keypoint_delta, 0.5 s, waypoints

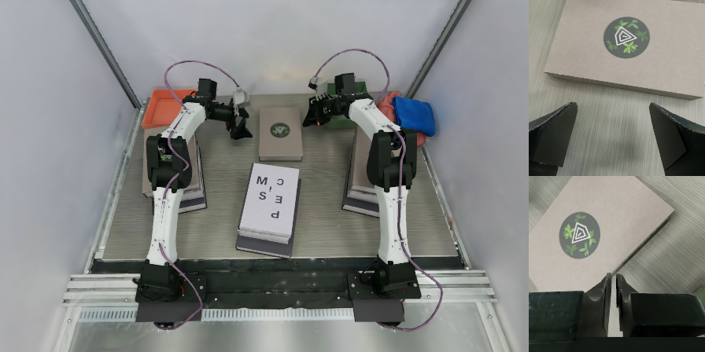R 148 775 683, -68 61 42, 67 28 69, 4. L -72 776 674, 88 45 18, 17 5 -98, 89. Camera 853, -1 87 50, 100 2 0

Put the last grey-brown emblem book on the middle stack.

R513545504498499496491499489 L523551502494495473512501485
